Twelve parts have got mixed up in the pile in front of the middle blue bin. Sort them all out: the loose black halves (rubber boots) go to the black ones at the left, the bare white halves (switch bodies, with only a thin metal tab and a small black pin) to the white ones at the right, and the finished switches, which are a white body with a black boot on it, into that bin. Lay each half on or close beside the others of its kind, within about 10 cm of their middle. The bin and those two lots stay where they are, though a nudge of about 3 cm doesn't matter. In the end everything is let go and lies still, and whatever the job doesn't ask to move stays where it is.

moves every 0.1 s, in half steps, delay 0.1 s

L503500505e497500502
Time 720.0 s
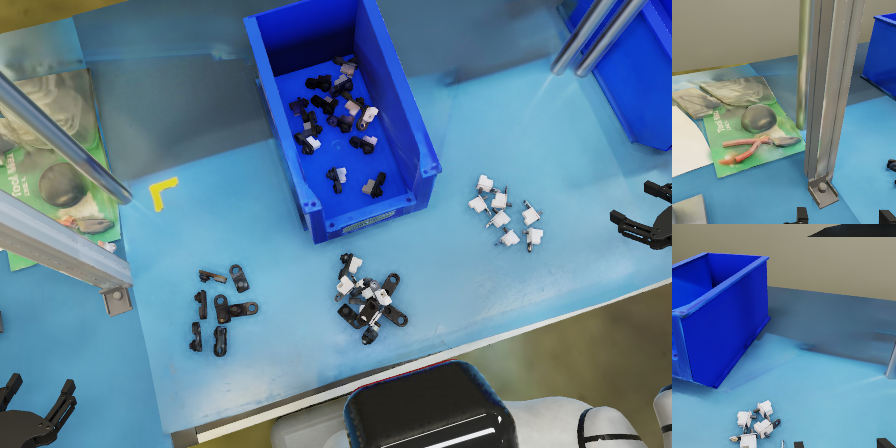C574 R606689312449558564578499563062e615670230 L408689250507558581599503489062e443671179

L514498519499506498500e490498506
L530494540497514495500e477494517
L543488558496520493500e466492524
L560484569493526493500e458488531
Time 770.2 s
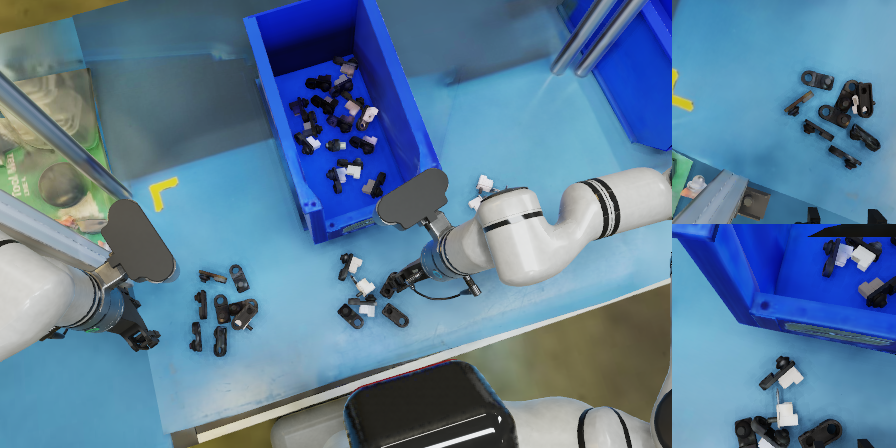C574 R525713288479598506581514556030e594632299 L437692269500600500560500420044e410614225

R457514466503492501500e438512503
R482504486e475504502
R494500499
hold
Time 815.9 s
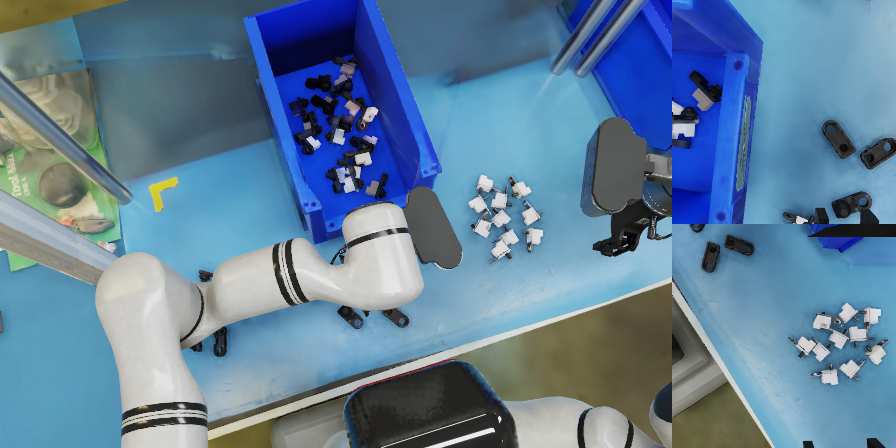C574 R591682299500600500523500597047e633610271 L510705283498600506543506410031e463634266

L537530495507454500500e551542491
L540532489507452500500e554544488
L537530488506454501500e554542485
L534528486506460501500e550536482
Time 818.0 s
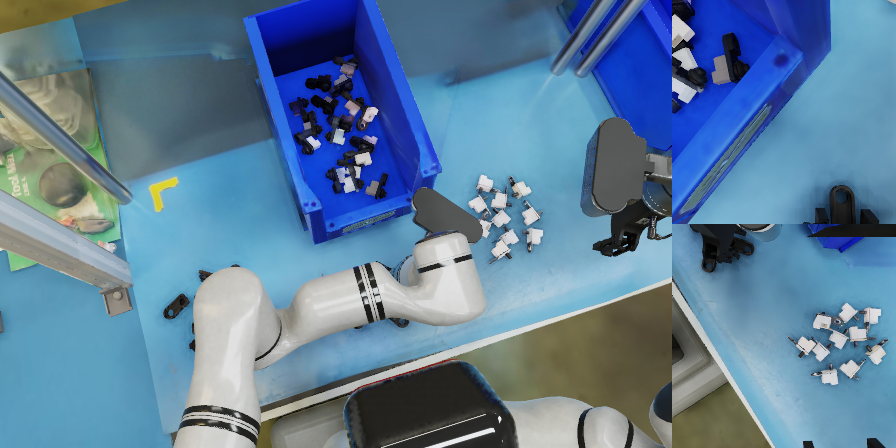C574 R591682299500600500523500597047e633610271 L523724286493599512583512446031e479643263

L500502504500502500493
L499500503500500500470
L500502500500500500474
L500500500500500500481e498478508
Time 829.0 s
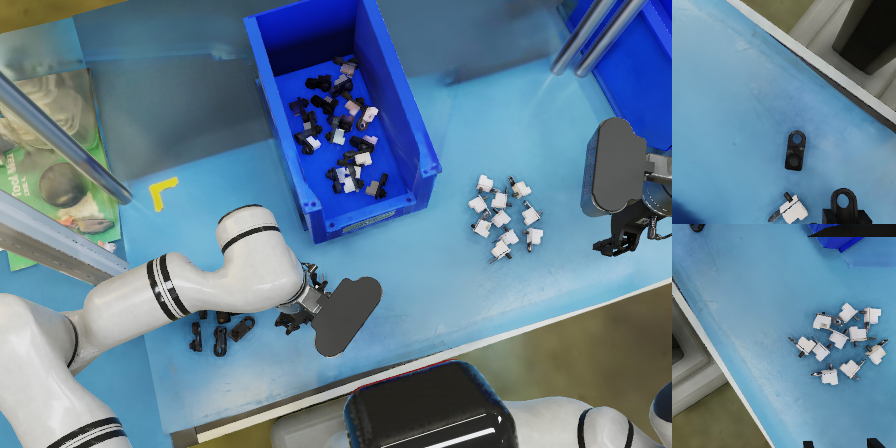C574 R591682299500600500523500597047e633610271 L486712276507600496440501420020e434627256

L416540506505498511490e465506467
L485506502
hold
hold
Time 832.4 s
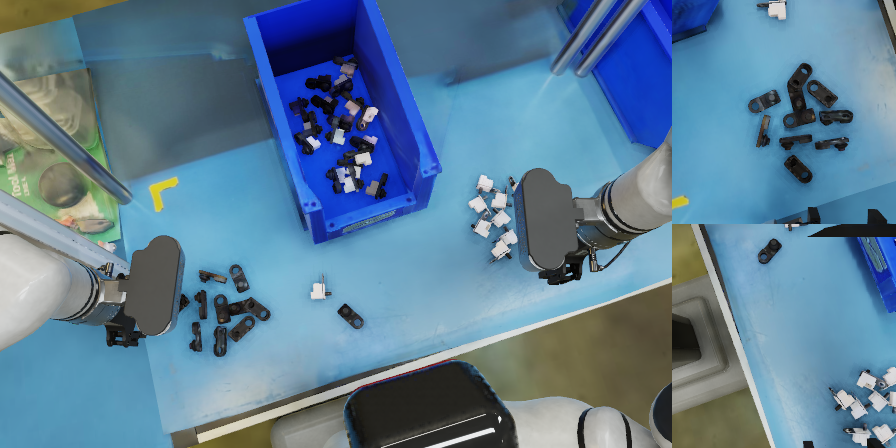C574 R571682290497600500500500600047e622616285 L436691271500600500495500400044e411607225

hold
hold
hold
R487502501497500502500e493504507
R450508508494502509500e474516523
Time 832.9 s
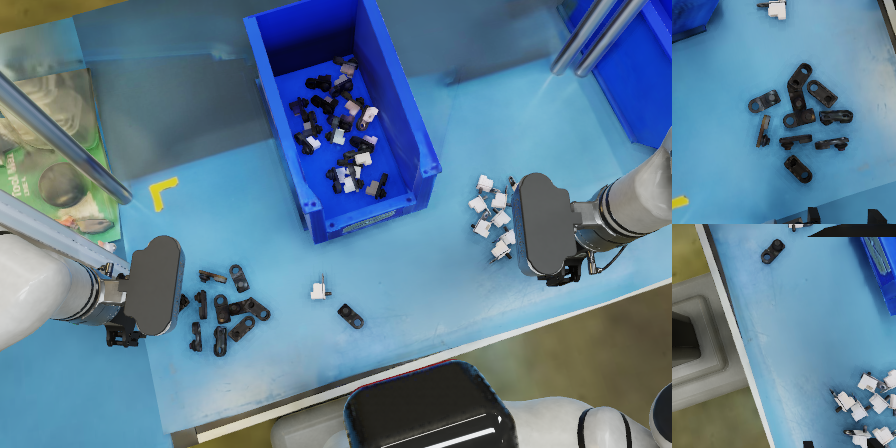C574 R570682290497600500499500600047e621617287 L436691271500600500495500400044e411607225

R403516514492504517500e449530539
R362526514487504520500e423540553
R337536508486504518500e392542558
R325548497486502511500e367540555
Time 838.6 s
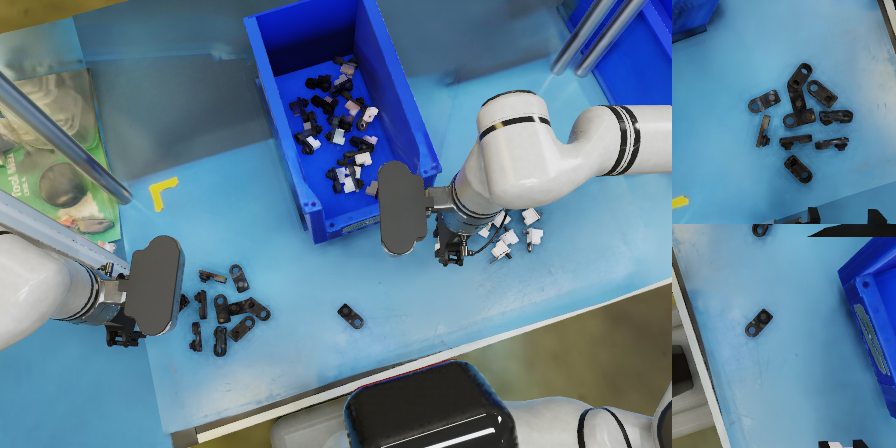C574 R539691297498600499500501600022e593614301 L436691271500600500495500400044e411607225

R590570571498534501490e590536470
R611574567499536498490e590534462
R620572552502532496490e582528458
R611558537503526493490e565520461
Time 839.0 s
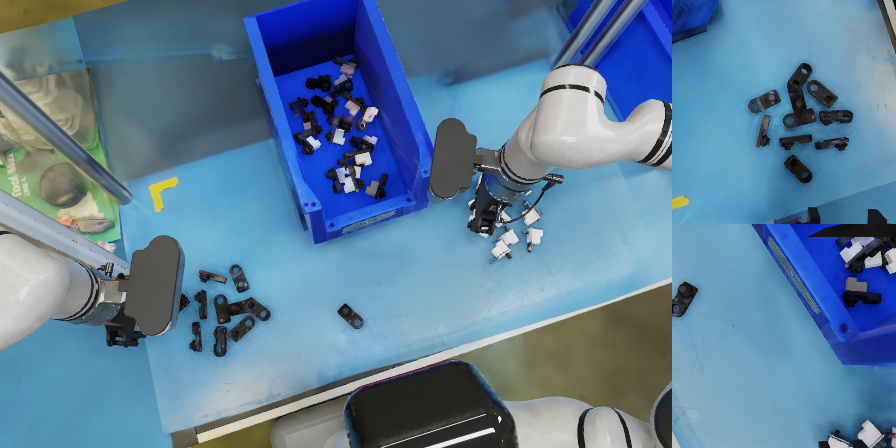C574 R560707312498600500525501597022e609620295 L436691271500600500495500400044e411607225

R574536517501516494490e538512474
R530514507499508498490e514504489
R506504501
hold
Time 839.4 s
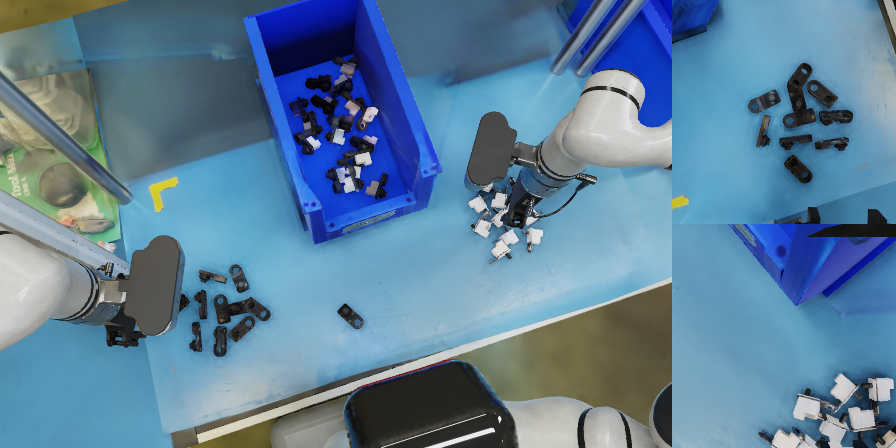C574 R570711314500600500532500595022e616623291 L436691271500600500495500400044e411607225

hold
hold
R500512500
R500524500
R500524500
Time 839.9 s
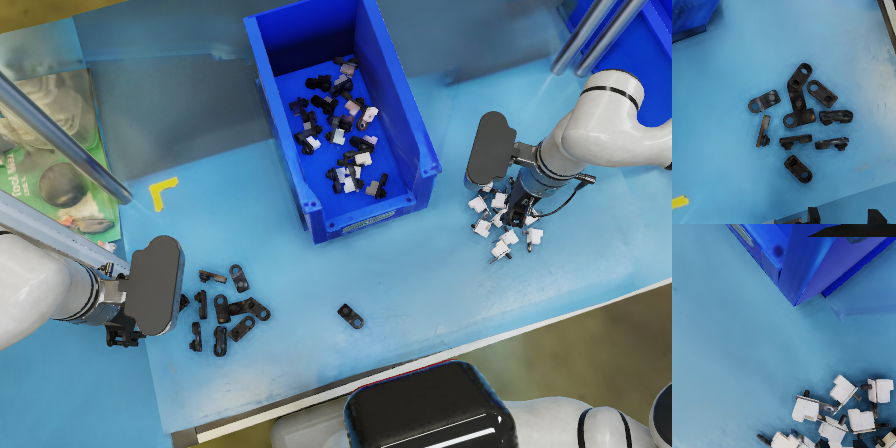C574 R570713315500600500532500595022e616623291 L436691271500600500495500400044e411607225

R500524500
R500528500
R501524497
R499524498
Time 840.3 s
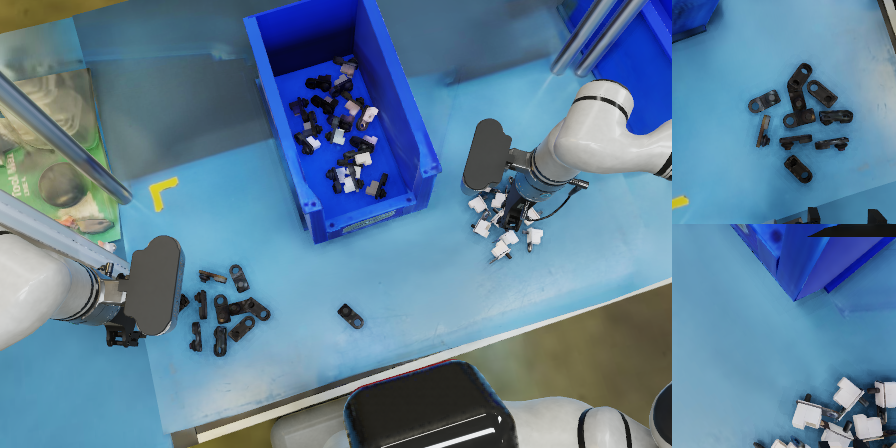C574 R570718315500600500532500595022e615627290 L436691271500600500495500400044e411607225

R500526500
R501524497
R499514498500500500514
R500506500500500500511
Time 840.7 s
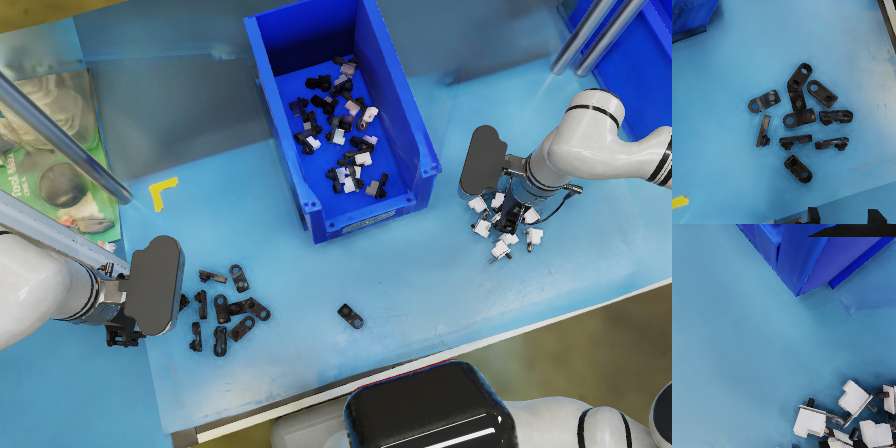C574 R570722315500600500532500595022e615629290 L436691271500600500495500400044e411607225

R500502500500500500509
R502500499
R502474499
R502450499
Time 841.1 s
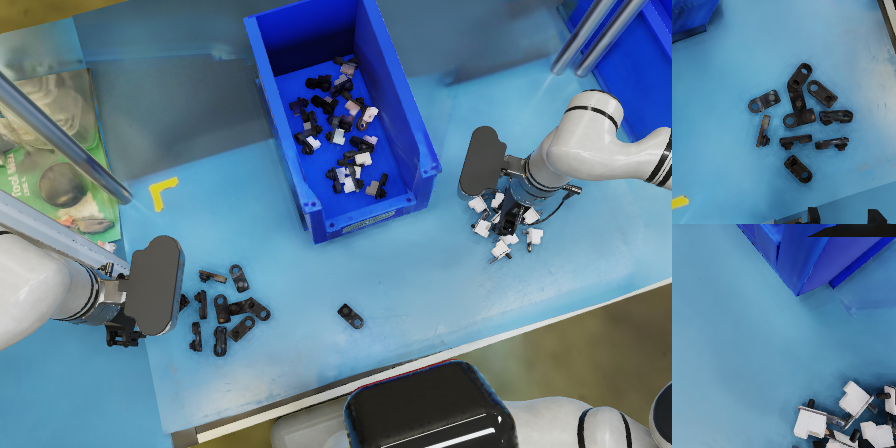C574 R570721314500600500532500595031e615628290 L436691271500600500495500400044e411607225

R523438500502496499514
R546438495502494499514
R566444492502494499509
R572450490499494498500
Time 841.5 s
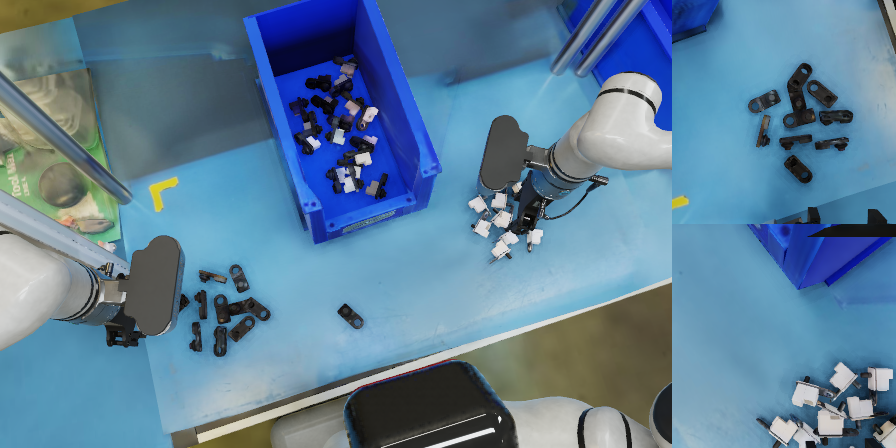C574 R574710314499600500528500596044e620621287 L436691271500600500495500400044e411607225

R576454490499494498500
R574452489502496499500
R547472492
R518492498
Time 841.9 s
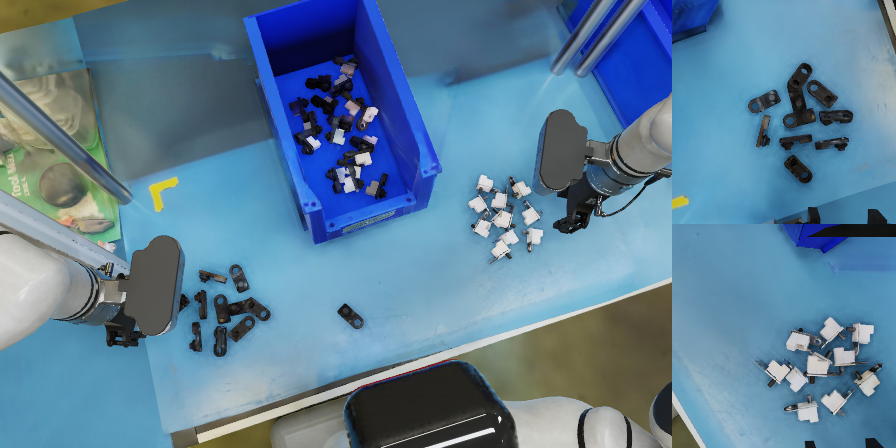C574 R588701312500600500523500597044e628612279 L436691271500600500495500400044e411607225

hold
hold
L508504505e503504508
L528514518501506497500e507514526
L560526535501514494500e516526551
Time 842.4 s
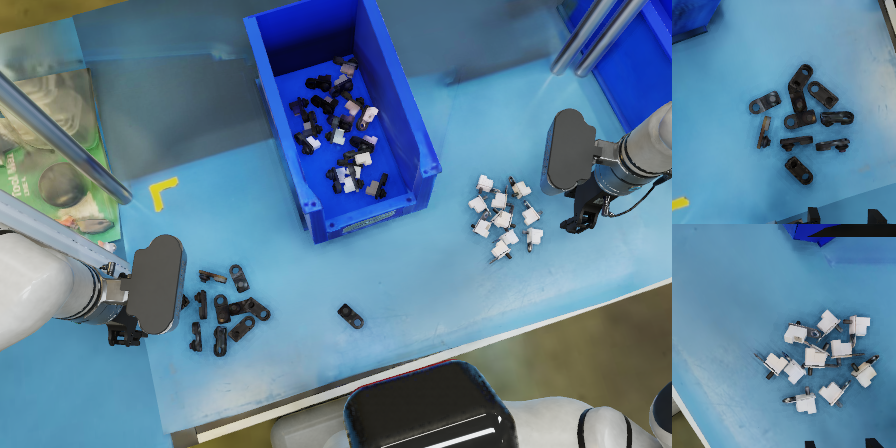C574 R589700312500600501523499597044e629611278 L437692272500600500494500400044e412608227

L594538547501520494500e528536575
L622544548501526494500e546542592
L643548543501532494500e563546600
L653552533500534496500e580544601
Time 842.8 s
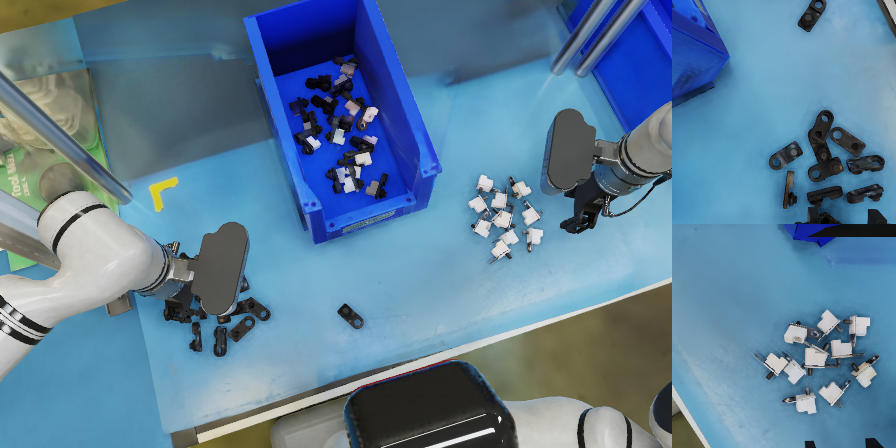C574 R589700312500600501523499597044e629611278 L456699280503600500480501402044e419614241

L657552520499536498500e596540596
L651550504501538502500e603536584
L635546489500536504500e604530567
L612542479500532504500e593524550
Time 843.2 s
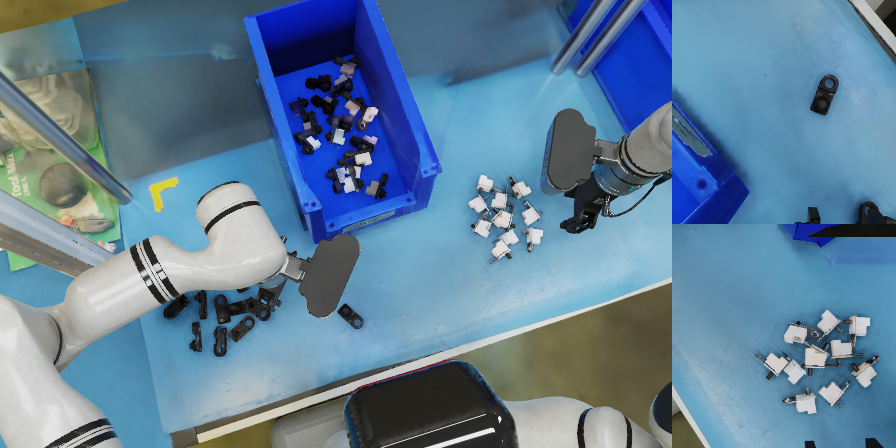C574 R589700312500600501523499597044e629611278 L488711283502600499455500411044e438622259

L584532480502524503500e574518531
L550520485501514502500e547512518
L520508494501506502500e520506506
L504502500
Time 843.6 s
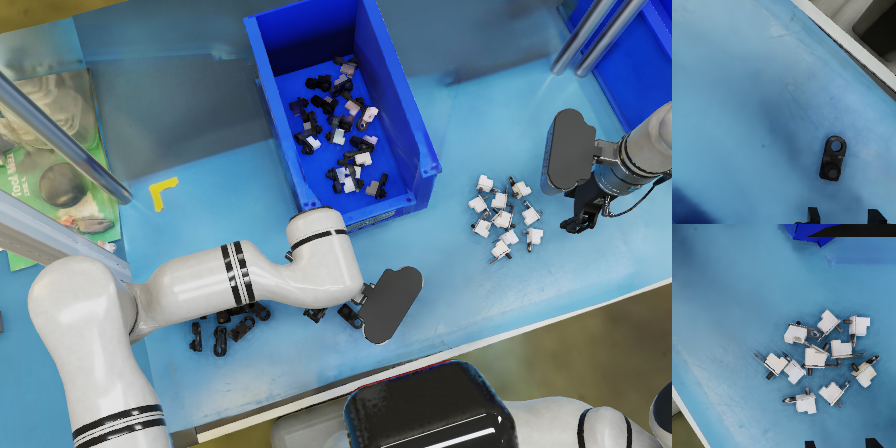C574 R589700312500600501523499597044e629611278 L499715280500600500445500416044e449625264

hold
hold
hold
L510506496500500500491
L518512491500500500491
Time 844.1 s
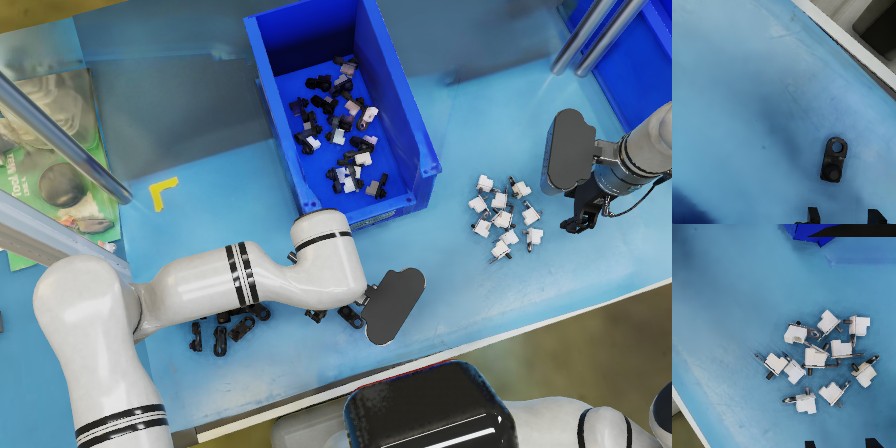C574 R589700312500600501523499597044e629611278 L499715280500600500445500416043e450625265

L515510490499502498494
L515512490
L516516488
L514514489
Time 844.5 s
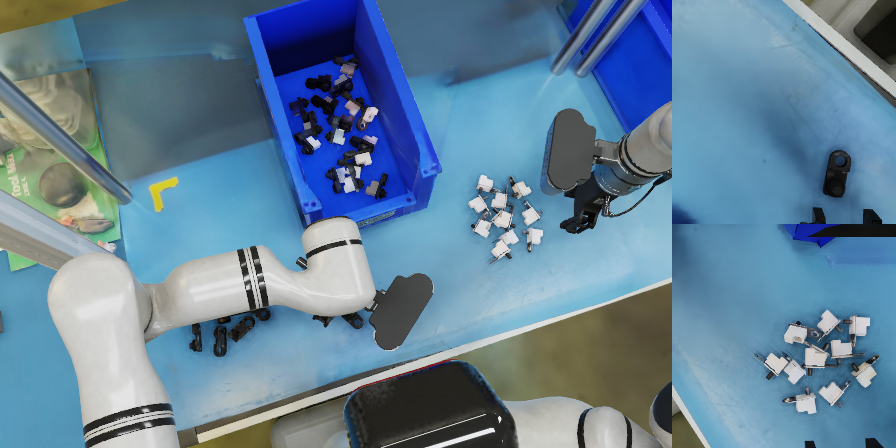C574 R589700312500600501523499597044e629611278 L502718279500600500445500416036e452627265

L512516493
L510524494
L508518495
L505520497
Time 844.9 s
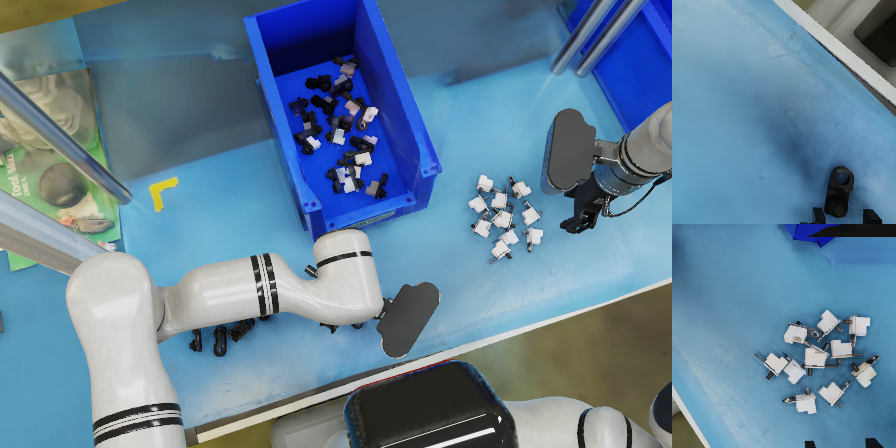C574 R589700312500600501523499597044e629611278 L505721277500600500445500417036e454629265

L501526502
L499524498
L502514499500500500489
L502508499500500500489
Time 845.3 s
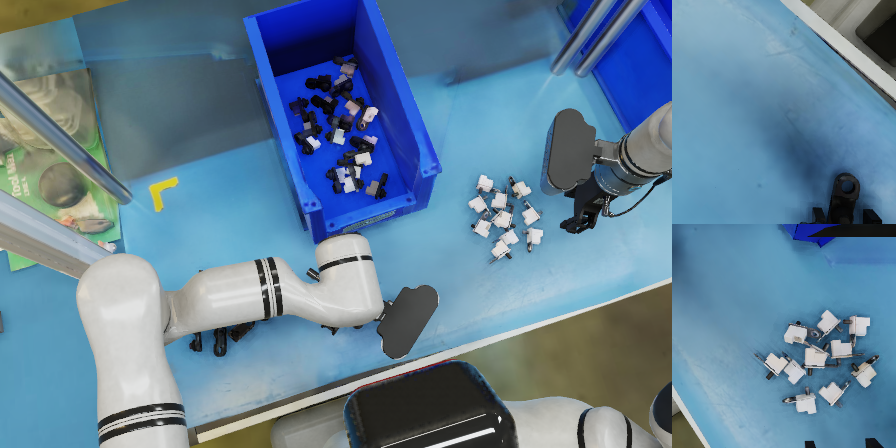C574 R589700312500600501523499597044e629611278 L505725277500600500445500417034e454632265

L500506500500500500468
L500504500500498500473
L500502500500498500480
L500500500500500500480
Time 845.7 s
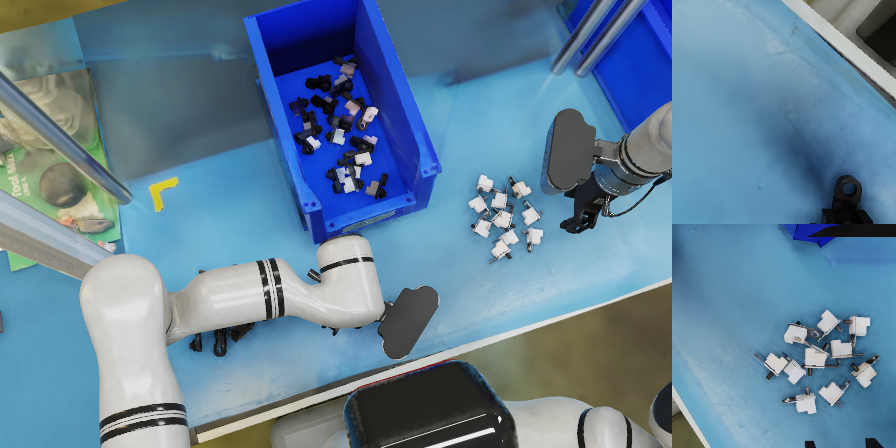C574 R589700312500600501523499597044e629611278 L505726277500600500445500417021e454632265

L500482500500500500480
L500462500
L477438498500484500490
L452424492500466500490
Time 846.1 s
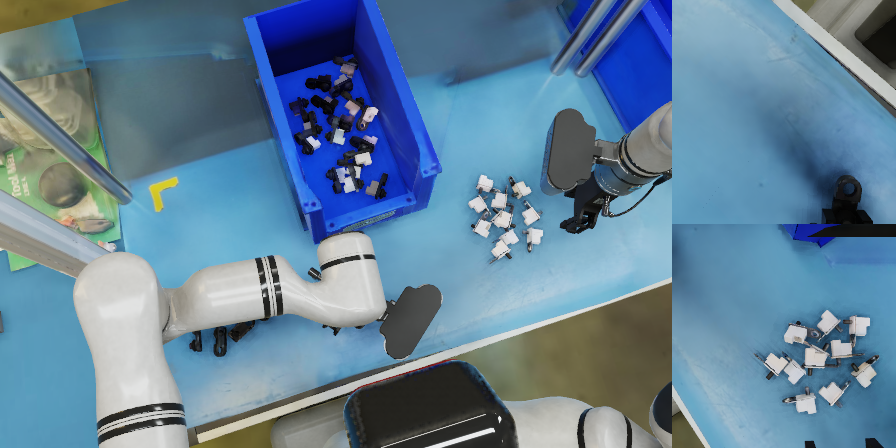C574 R589700312500600501523499597044e629611278 L505721276501600500447500415021e453629265

L429428493501460502490
L418436490501460502490
L445464495499476503490
L477488500500492500490
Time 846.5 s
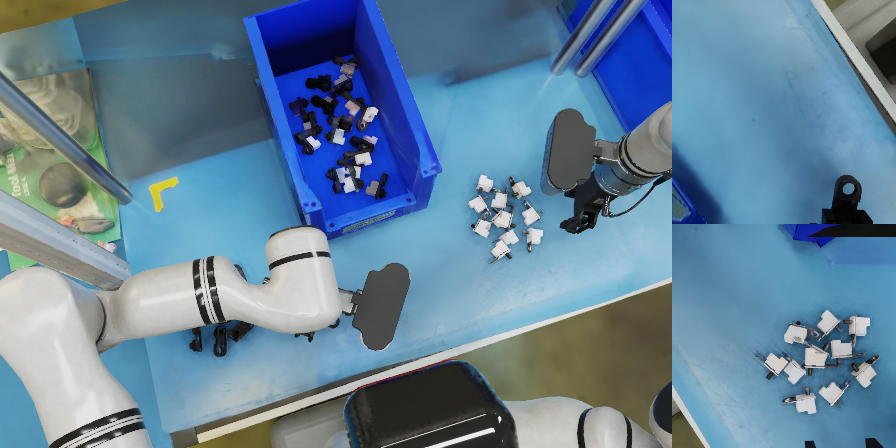C574 R589700312500600501523499597044e629611278 L493707274500600500470500405021e443621262

L499500498
hold
hold
hold
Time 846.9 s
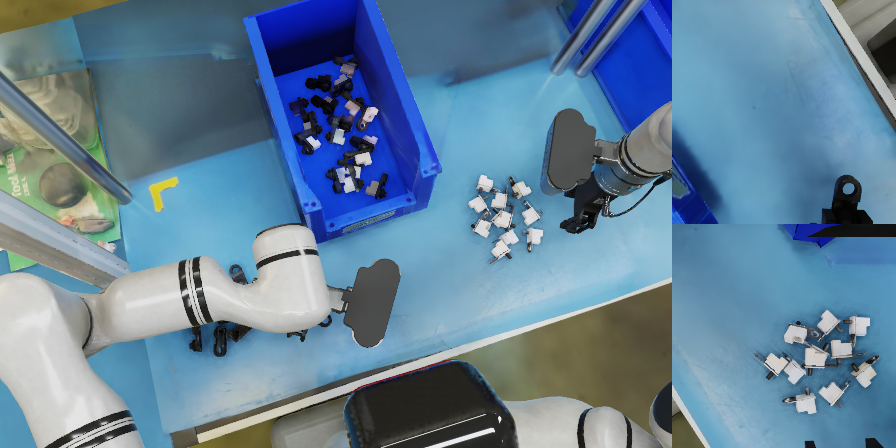C574 R589700312500600501523499597044e629611278 L491707274500600500471500404020e440621261

L490506514500494500490e492508495
L459520544501480497490e469528481
L411540573502464496490e444548460
L361556568500452500490e430558442
L346560540498454504490e438554440
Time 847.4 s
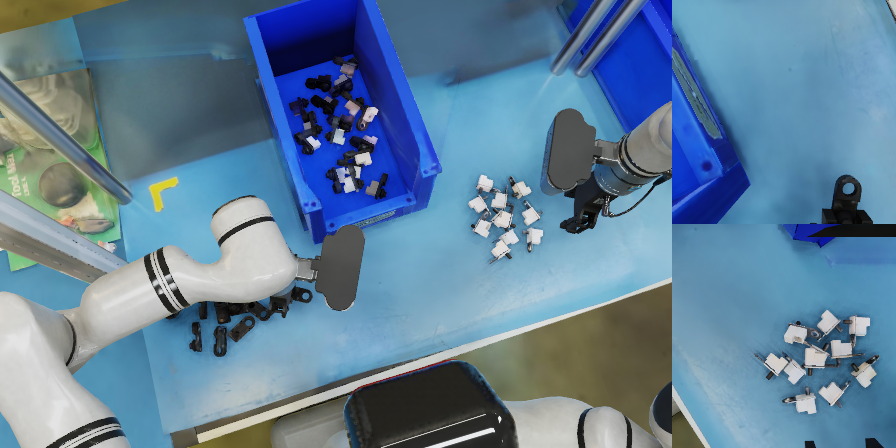C574 R589700312500600501523499597044e629611278 L480712285502600501488502401020e434627256

L383546510496468505490e460536455
L448522497497486502490e483514480
L493504500
hold
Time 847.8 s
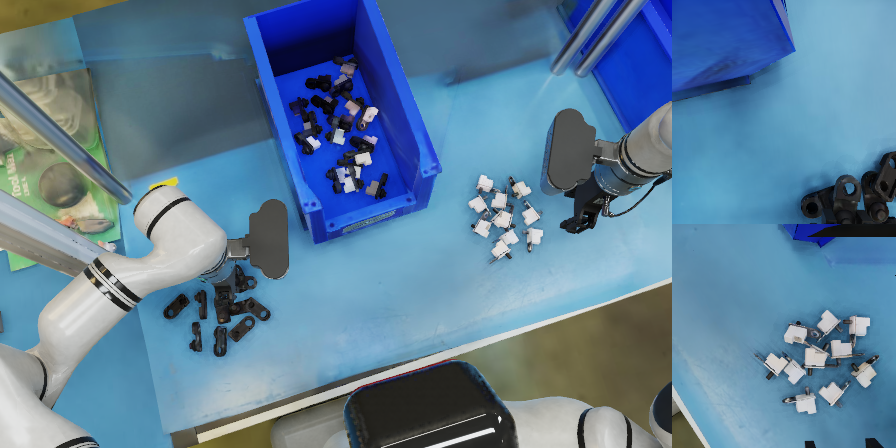C574 R589700312500600501523499597044e629611278 L461719288500600500506500400020e426633249

hold
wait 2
L500510500
L500518500
L499516498500500500514
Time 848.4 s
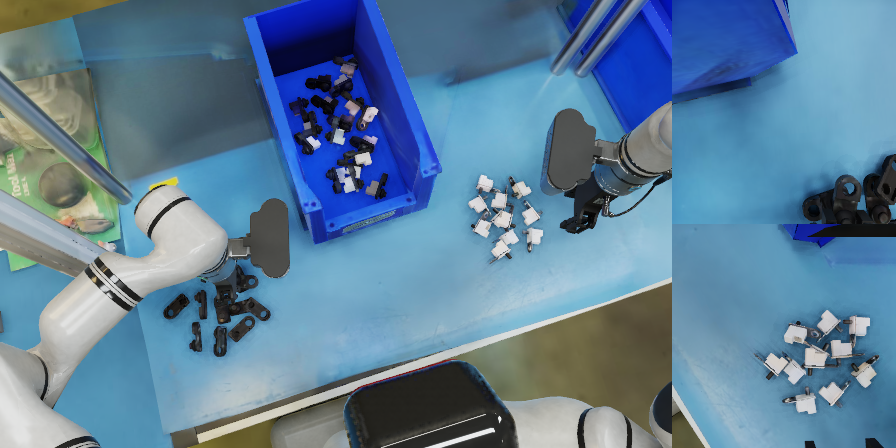C574 R589700312500600501523499597044e629611278 L462720288500600500506500400020e427633249

L499508498500500500511
L499502498500500500509
L499500498
L500474500
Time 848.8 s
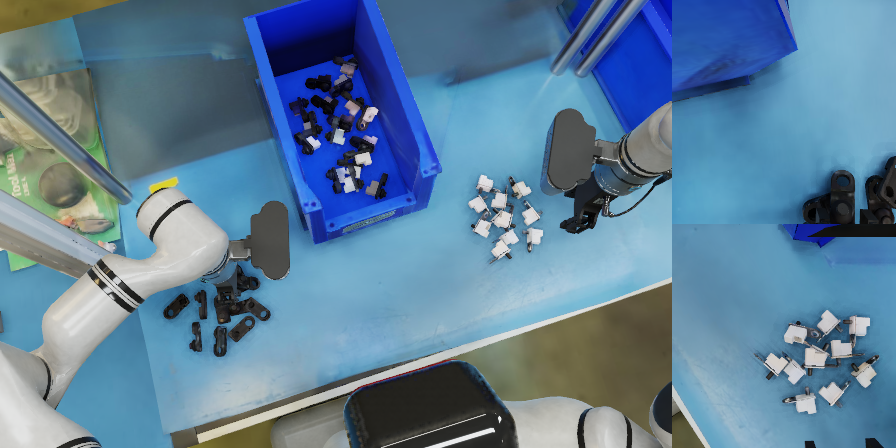C574 R589700312500600501523499597044e629611278 L462721288500600500506500400030e426634248

L500450500
L474436488501484502515
L449436471501466502515
L431440461499460503509
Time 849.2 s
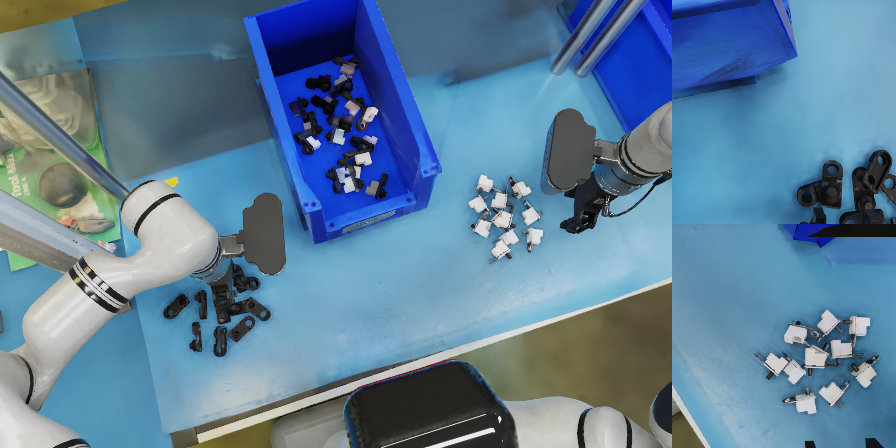C574 R589700312500600501523499597044e629611278 L460712286501600500514500401039e424629247

L428444458498460501500
L427446456498460501500
L427446456499460503500
L427446456499460503500
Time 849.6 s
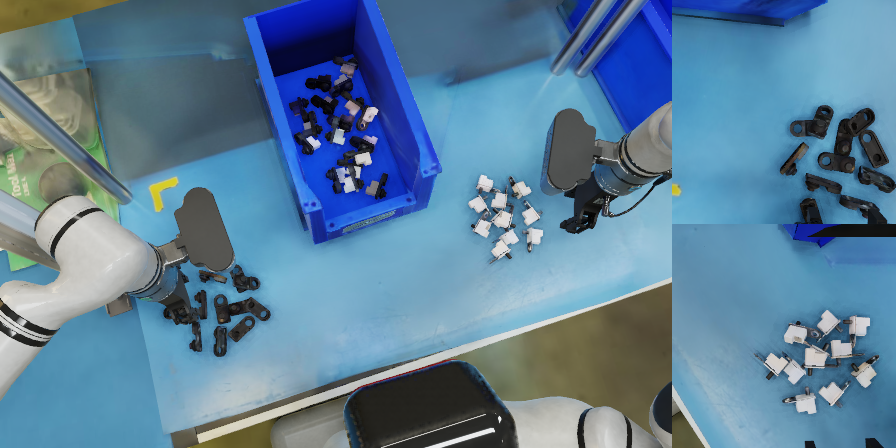C574 R589700312500600501523499597044e629611278 L447700278501600500541500409044e415622236

L427448456501460502500
L453470470501476502500
L480492487498492501500
hold
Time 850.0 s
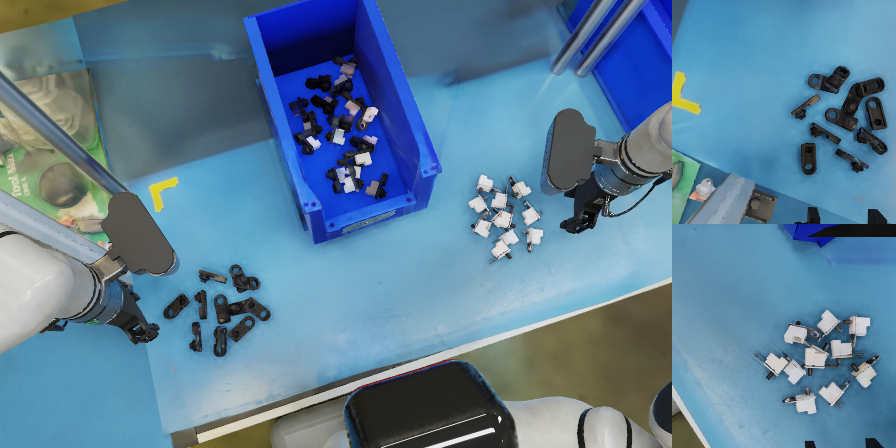C574 R589700312500600501523499597044e629611278 L436692271500600500560500420044e410615226

hold
hold
hold
hold
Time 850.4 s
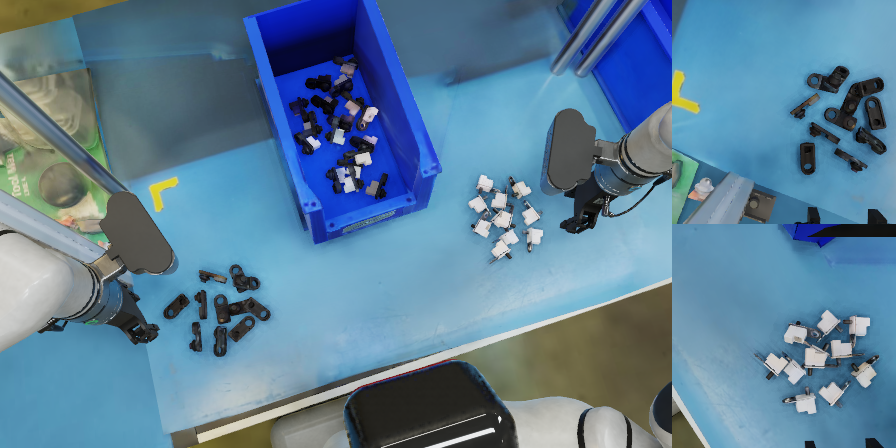C574 R589700312500600501523499597044e629611278 L436692271500600500560500420044e410615226

hold
hold
hold
hold
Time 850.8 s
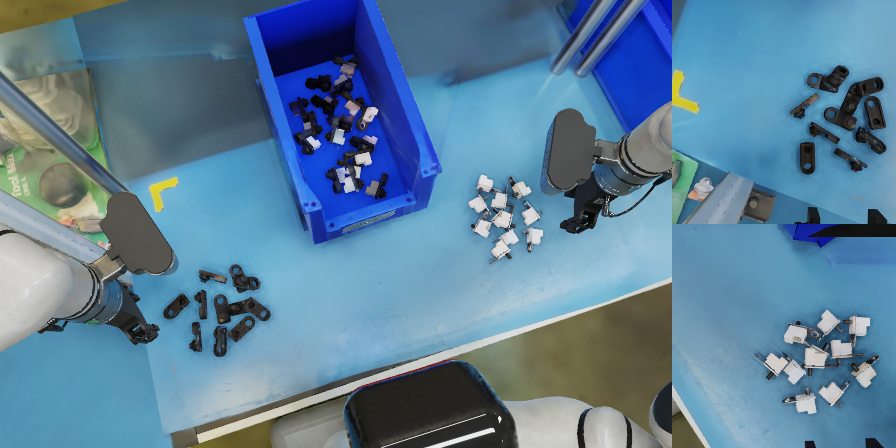C574 R589700312500600501523499597044e629611278 L436692271500600500560500420044e410615226

hold
hold
hold
hold
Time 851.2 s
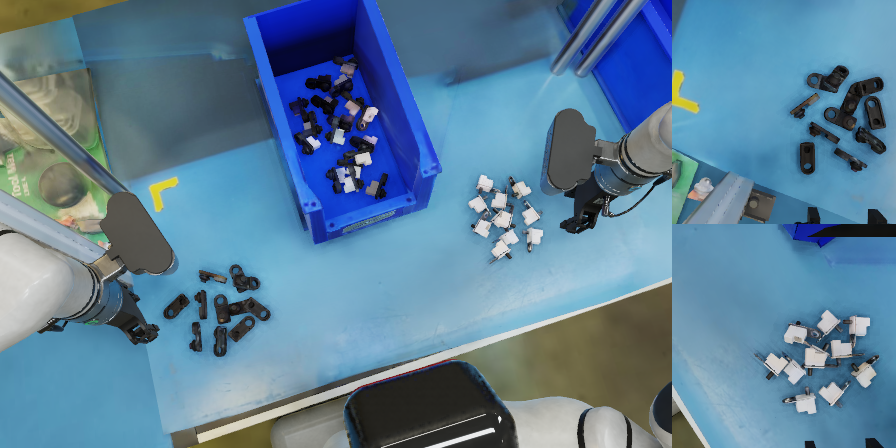C574 R589700312500600501523499597044e629611278 L436692271500600500560500420044e410615226

hold
hold
hold
hold
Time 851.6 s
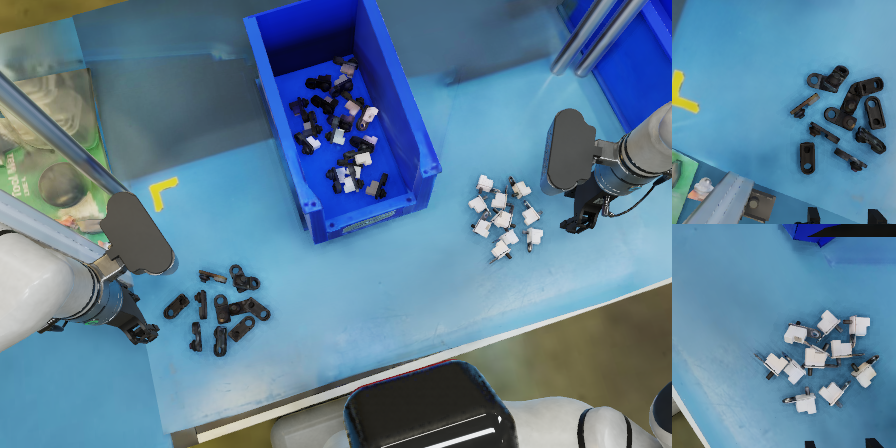C574 R589700312500600501523499597044e629611278 L436692271500600500560500420044e410615226

done
